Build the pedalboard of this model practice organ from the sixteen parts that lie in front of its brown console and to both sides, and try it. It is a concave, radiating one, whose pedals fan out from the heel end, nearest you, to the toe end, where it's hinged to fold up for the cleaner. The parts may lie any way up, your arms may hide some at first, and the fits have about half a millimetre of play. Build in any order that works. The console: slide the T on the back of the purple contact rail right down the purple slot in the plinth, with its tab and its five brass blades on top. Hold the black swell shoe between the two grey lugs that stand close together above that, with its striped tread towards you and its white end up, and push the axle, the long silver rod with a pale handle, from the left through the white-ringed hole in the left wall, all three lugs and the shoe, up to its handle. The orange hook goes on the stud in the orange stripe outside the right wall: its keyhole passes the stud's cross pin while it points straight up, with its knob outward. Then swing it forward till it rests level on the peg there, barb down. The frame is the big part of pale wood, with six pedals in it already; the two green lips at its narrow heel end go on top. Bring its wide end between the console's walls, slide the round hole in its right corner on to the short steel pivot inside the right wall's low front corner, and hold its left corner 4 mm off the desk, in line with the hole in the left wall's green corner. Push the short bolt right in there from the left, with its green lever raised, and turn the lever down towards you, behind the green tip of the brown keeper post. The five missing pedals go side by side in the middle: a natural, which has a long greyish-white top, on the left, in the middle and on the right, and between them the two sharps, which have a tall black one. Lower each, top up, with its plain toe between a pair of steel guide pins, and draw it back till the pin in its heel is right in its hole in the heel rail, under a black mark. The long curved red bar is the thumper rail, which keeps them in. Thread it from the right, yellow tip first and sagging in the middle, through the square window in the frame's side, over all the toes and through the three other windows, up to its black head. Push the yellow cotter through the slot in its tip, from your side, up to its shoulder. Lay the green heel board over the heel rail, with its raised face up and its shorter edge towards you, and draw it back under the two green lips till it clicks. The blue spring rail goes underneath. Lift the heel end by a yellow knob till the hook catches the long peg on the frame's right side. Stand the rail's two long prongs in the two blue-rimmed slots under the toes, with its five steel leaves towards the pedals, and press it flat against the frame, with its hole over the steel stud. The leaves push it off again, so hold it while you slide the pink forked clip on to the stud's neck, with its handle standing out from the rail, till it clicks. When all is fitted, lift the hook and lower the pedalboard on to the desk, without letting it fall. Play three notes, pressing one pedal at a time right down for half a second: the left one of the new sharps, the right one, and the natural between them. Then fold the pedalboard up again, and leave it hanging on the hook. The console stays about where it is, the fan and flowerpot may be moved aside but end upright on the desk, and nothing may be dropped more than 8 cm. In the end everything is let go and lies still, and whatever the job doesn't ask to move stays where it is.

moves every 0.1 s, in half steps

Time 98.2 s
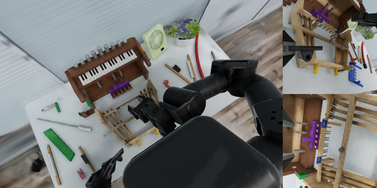C572 R492661293454576546429500429047e590628307 L468678236538548579566545440009e467611123

R542480459507488504500 L514468545523528516492
R527490474503494502500 L512470548524528518492
R510498490 L513472549524526518492
L514474552523526516492
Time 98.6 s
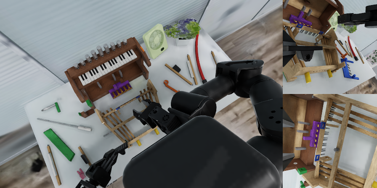C572 R496659289452575546432501427047e594627306 L471673245548541578547562438009e458618129

Re498492508 L515474555523528516492
Re500490509 L514476556524528518492
L514476556524528518492
L516478557525528517492
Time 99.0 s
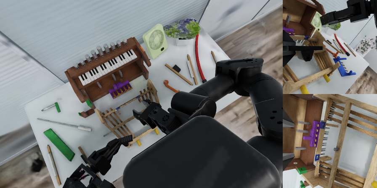C572 R496659289452575546432501427047e593626307 L474669255559535573527577441009e448627139

L515480559525528517492
L514482561525528517492
L514480561524528518492
L514480561524526518492
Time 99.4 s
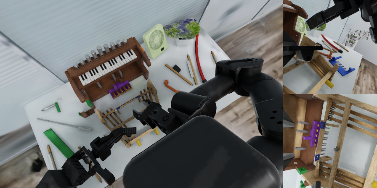C572 R496659289452575546432501427047e593626307 L478667266569532565505587452009e440634154

L515482559525526517492
L515484559525528517492
L513484558525528517492
L513484558525526517492
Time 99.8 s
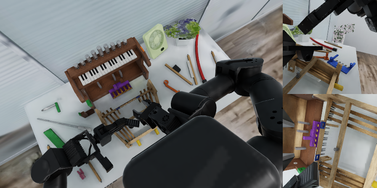C572 R496659289452575546432501427047e593626307 L481665276577531555485594468009e435640172

Re500490509 L514484556525526517492
Re500490509 L513484554526528515492
L512486551523528516492
L512486548523526516492
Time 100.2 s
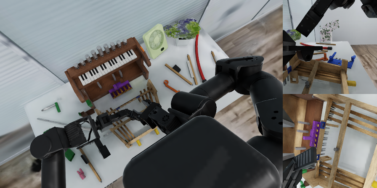C572 R496659289452575546432501427047e593625308 L484664285584533544469594488009e433641190

L514486545526526515492
L511488541523528516492e479476578
L510486535522524515492e470466566
L503492523514516512492
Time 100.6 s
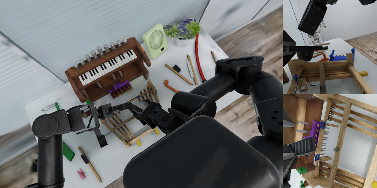C572 R496659289452575546432501427047e593625308 L486663293587536534459591508009e430638205

L505494515513516510492
L508496514515518511492
L509492517516518509492e470462529
L508492509509512505492e466462515
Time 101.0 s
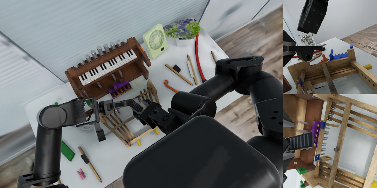C572 R496659289452575546432501427047e593625308 L487663295588537528456587522009e427633211

Re500490509 L500502504509514512492
Re500488509 L502500508517520514492
L506494510515518511492
L507494508516520512492e482466524
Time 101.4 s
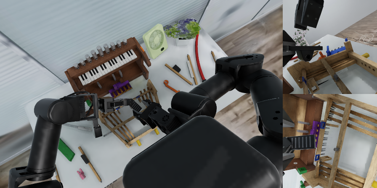C572 R496659289452575546432501427047e593624309 L487663297588542521453581535009e424628215

L505498507521524516492e479460525
L502498501512516511492
L503496499503506502492
hold
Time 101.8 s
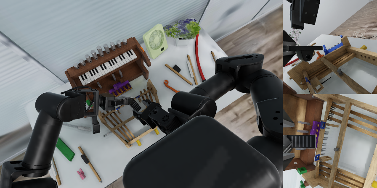C572 R496659289452575546432501427047e593624309 L487663297587546517452575545009e421624217

hold
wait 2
R489514507
R481526512
R482528515499500497500
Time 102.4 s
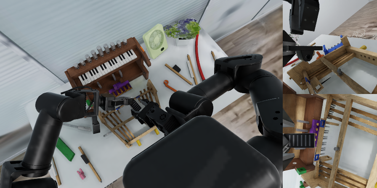C572 R493662290451575545432500427047e592624309 L487663297587546517452575545009e421624217

R487520511
R490516510
R492514509
R493514508
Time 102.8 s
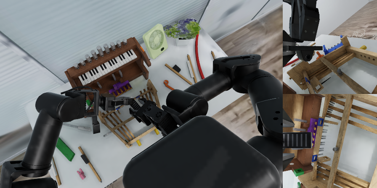C572 R491665292452575545432500426047e591625309 L488663297587546517452575545009e421624217

R493512508
R492512507
R492514507
R495510504
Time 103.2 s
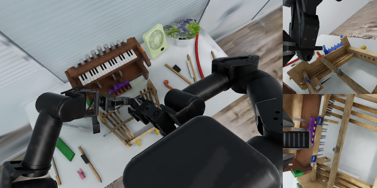C572 R490667294452575545432500426047e590625309 L488663297587546517452575545009e421624217

R499504502
hold
hold
hold
R500502500500500500460
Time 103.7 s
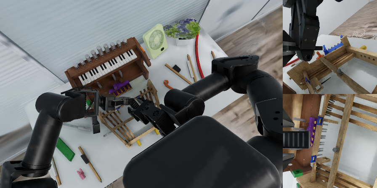C572 R490667294452575545432501426041e590625309 L488663297587546517452575545009e421624217

R502502501500500500460
R501502503500500500465
R500500500500500500470
R500500500500500500470
